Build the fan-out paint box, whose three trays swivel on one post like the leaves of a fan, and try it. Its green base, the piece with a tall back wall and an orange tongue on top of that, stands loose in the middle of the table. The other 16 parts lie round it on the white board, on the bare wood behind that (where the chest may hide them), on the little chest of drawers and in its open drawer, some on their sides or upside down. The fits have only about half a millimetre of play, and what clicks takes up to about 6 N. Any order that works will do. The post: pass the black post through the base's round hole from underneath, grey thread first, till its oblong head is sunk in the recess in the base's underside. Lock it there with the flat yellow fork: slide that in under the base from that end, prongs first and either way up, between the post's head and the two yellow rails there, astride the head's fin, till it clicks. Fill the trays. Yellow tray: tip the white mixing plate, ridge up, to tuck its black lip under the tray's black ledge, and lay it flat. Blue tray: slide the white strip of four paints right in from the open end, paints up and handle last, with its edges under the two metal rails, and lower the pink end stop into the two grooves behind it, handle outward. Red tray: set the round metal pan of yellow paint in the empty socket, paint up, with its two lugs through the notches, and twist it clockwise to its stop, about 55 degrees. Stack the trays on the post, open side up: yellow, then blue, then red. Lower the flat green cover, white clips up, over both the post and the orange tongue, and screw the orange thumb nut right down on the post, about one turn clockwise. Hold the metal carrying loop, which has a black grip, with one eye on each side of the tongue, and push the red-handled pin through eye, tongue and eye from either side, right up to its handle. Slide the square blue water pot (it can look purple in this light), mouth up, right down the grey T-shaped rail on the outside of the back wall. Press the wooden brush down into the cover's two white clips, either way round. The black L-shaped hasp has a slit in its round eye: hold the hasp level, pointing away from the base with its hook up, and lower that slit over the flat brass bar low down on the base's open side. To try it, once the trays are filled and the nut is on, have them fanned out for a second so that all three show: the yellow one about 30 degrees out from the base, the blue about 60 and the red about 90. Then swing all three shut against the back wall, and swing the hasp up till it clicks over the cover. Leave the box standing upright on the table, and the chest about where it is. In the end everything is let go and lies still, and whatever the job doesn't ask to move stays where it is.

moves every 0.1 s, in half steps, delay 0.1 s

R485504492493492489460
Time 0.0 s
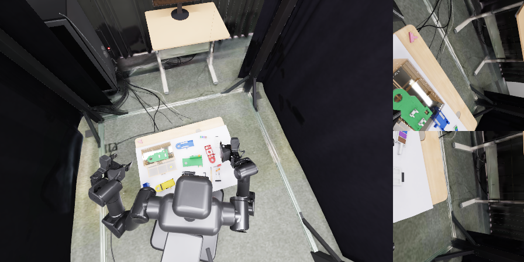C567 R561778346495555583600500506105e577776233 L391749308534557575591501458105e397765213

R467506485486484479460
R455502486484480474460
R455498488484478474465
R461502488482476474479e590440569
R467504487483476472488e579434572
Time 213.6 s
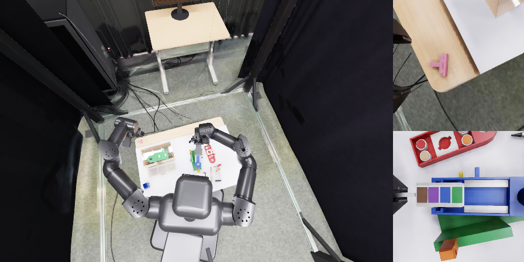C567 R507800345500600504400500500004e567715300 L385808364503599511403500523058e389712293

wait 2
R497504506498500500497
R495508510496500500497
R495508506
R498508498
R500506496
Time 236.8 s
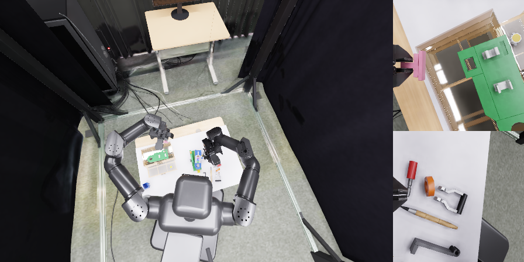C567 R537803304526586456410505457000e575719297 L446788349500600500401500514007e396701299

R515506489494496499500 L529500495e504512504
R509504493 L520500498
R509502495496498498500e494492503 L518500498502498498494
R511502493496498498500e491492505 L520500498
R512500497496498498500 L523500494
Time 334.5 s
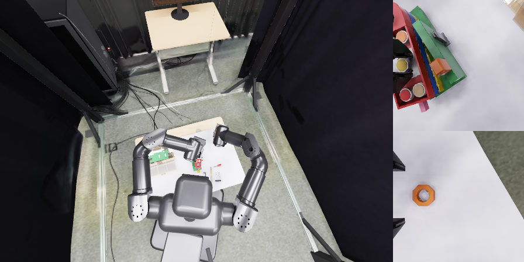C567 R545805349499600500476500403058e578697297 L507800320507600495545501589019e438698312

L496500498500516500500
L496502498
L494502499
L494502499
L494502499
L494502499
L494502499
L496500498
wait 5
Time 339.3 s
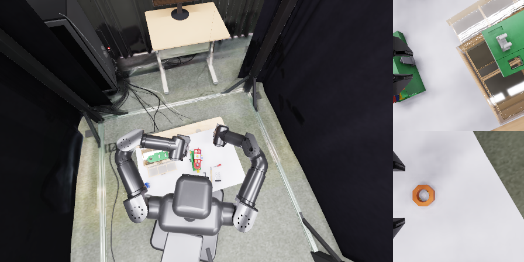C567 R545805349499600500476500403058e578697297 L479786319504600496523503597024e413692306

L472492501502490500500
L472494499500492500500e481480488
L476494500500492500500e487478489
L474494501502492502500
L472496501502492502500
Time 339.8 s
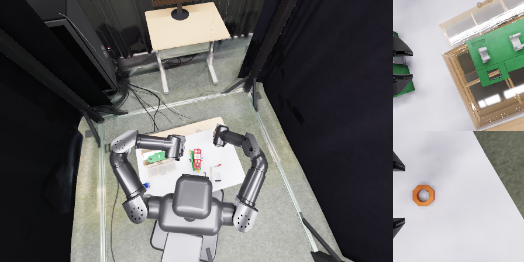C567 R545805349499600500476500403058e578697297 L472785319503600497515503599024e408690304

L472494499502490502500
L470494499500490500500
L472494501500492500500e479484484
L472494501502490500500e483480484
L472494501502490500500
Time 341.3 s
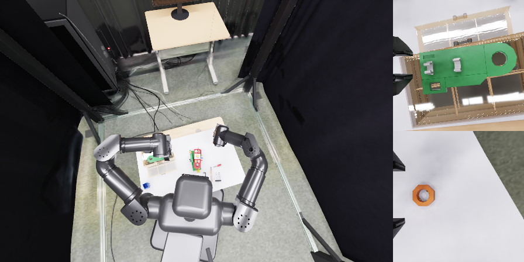C567 R545805349499600500476500403058e578697297 L451781318501600499490501600024e393685293

L478496500500494500500e491486487
L480496502502494502500e493482487
L482496500502494502500
L484496500500494500500
L484498500
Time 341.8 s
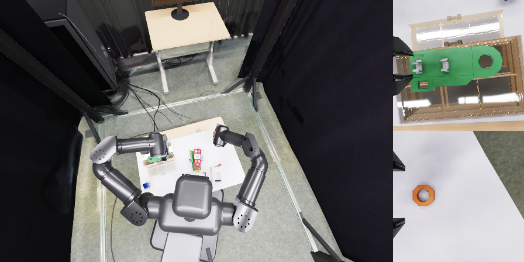C567 R545805349499600500476500403058e578697297 L446781318501600499485501599024e390684290

L486498501500496500500
L488498499
L490496499502496500500e497486492
L490498499e499484492
L490498501500498500500
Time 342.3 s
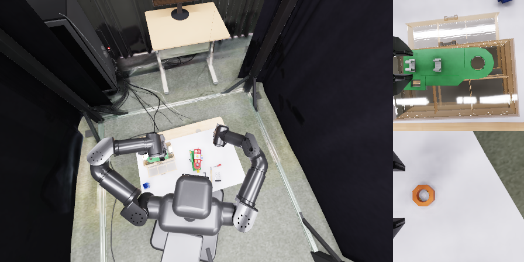C567 R545805349499600500476500403058e578697297 L443780318500600500482501598024e388683288

L492498499
L494498501500496500500
L494498501
L494498501
L494498499
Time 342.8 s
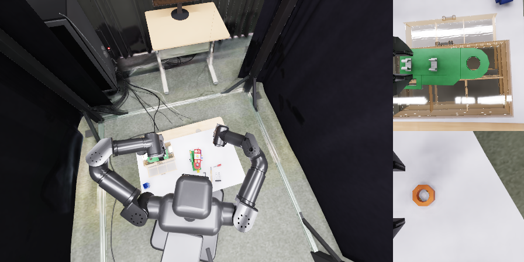C567 R545805349499600500476500403058e578697297 L442780318500600499480501598024e388682287

L494498499502498500500e501488494
L494498499e503486494
L494498501
L496500500500498500500
L498500500
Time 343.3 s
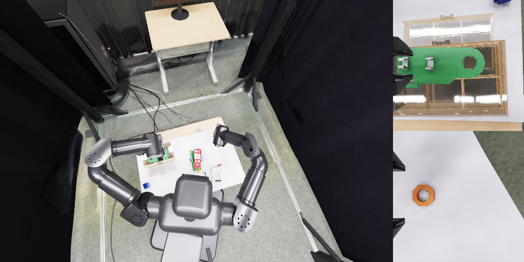C567 R545805349499600500476500403058e578697297 L440780318500600500479500598024e387681286

L496498502
L494498501
L494498501500498500500
L496498500
hold
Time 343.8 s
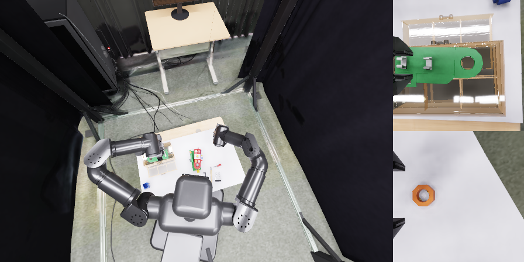C567 R545805349499600500476500403058e578697297 L439780318500600499478501598024e387681285

hold
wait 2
R506510499500500500492 L498500500500498500540
R513520495500500500492 L500500500500498500540
R519528492500500498494 L500500500502500500540
R519530492 L500500500502500500524
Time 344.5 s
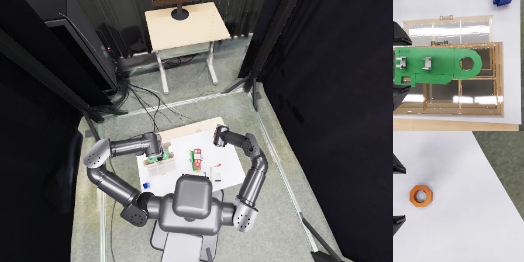C567 R547807349499600501476500403051e579698297 L439780318500600500477500597064e386681285

R513524493 L500500500500500500512
R509520495 L494510499
R506518497 L490518499
R506518497 L488522495
R506518497 L490520497
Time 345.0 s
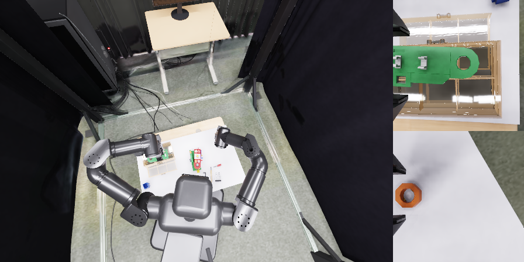C567 R549811348500600500476500403050e580701297 L437782318500600500477500597076e386682285

R506516499 L492518495e498500498
R504514498 L492516495e498500498
R502510498 L494508499
R500512498 L498508500
R500512498 L500512498
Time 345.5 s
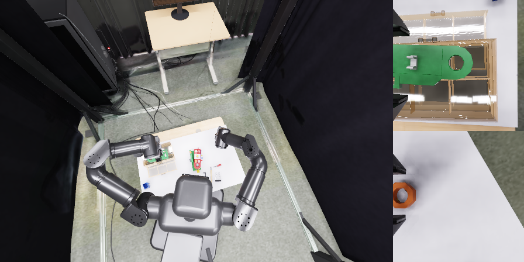C567 R549814348500600500476500403050e580702297 L435785317500600500477500597076e385683284

R500514496 L498514498
R500512498 L498512500
R500512498 L500510500
R500510498 L500510500
R502510498 L500510500
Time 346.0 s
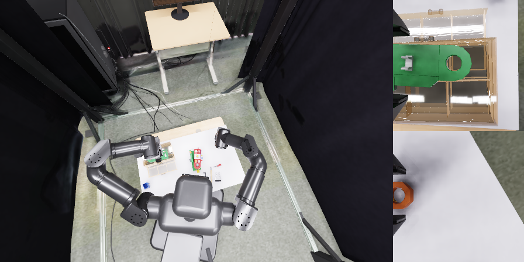C567 R549816348500600500476500403050e579704297 L435788317500600500477500597076e384684285

R500510500 L498508500
R500508498 L500504502
R500506498 L500504502
L502506500
L502508500
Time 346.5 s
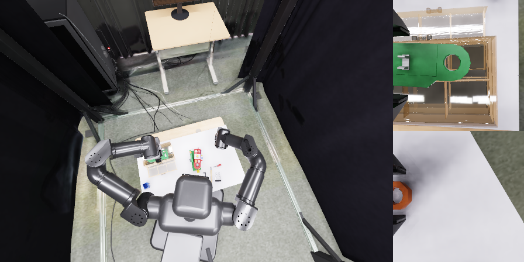C567 R550817348500600500476500403050e579704297 L434789317500600500477500597076e384685285

L502506500
L500506502
L502506502
L502506500
L502506500
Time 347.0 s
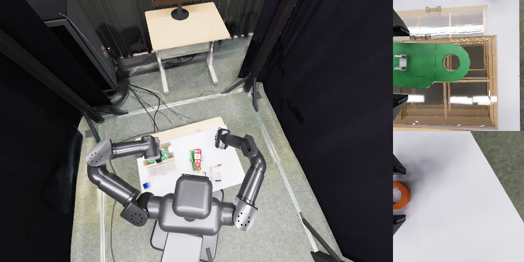C567 R550817348500600500476500403050e579705297 L435791317500600500477500597076e384686285

L502506500
L500506500
L502506502
L502506502
hold
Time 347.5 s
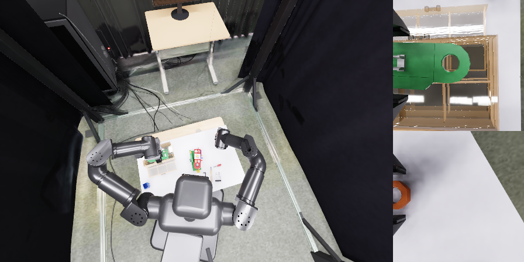C567 R550817348500600500476500403050e579705297 L435792317500600499477501597076e385686286

hold
hold
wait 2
R500500500500500500460 L500500500500500500460
R500500500500500500460 L500500500500500500460
R500500500500500500461 L500500500500500500460
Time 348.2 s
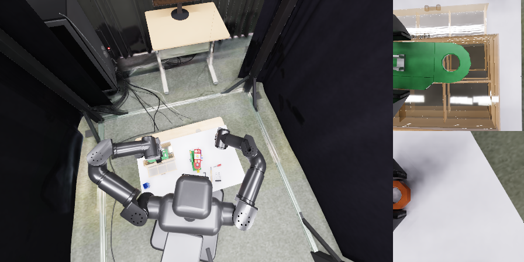C567 R550817348500600500476500403035e579705297 L435792317500600500477500597062e385687286

R500500500500500500466 L500500500500500500460
R500500500500500500466 L500500500500500500460
R500500500500500500466 L500500500500500500460
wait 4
L504488500500498500490
L510478501500494500490
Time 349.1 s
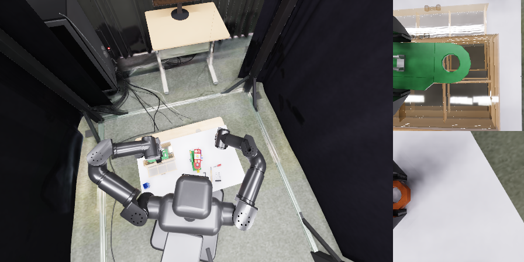C567 R550817348500600500476500403035e579705297 L435792316500600499476501597062e385686286

L512470505502492500490
L511470507502492500490
L510476505
L518488506500490500490
L524498506500484500490
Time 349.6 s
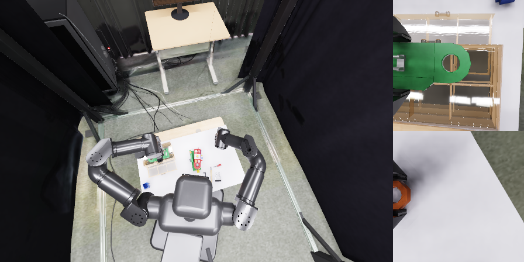C567 R550817348500600500476500403035e579705297 L438786317500600499469501595062e387684287

L527500509500482500490
L527500507500482500490
L527500507502482500490
L530500505500482500490
L530502505500480500490
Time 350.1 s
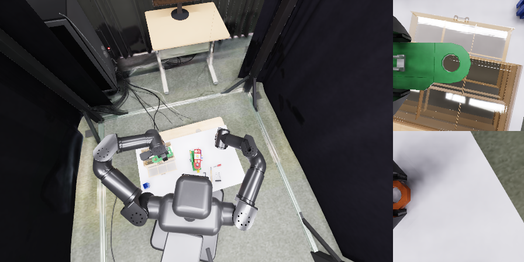C567 R550817348500600500476500403035e579705297 L445787318500600500453500588062e393682292

L525502506500482500490
L524502504500482500490
L526502505500482500490
L528502505500482500490
L526502505500482500490
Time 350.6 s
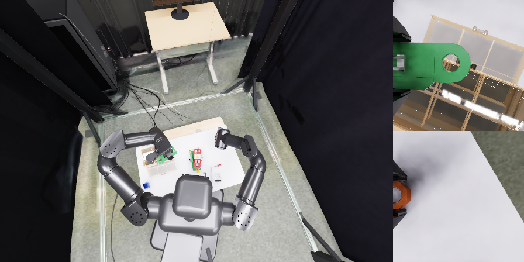C567 R550817348500600500476500403035e579705297 L452787319500600500439500579062e399681296

L526502505500482500490
L526504505500482500490
L528502505500480500490
L524502502500482500490
L524502502500484500490
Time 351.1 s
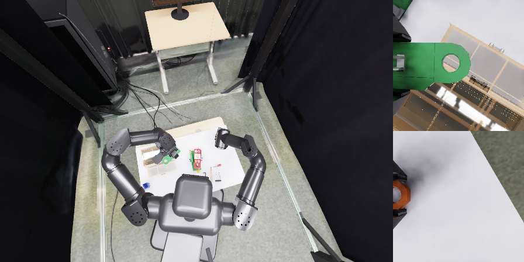C567 R550817348500600500476500403035e579705297 L459787320500600500426500568062e404680299

L526502503500482500490
L530502505500480500490
L526502505500482500490
L526502503500482500490
L528502503500482500490
